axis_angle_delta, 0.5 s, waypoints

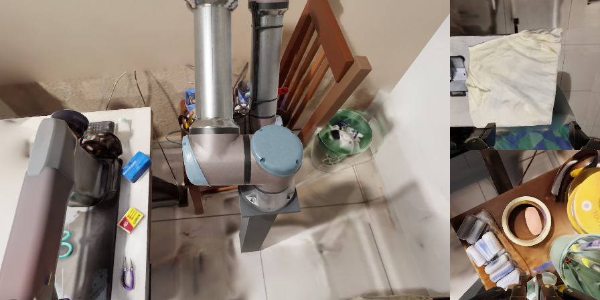R 117 -554 -200, 2 -2 -100, -43 -90 1, 13. L 376 337 413, 46 1 -89, 2 100 3, 87. Camera 142 14 765, -4 -49 -87, -99 10 -1

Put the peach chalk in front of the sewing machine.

right position: 2.1 0.1 0.1; rotation: 0.01 -0.10 1.00 16.2; gripper: 4.1
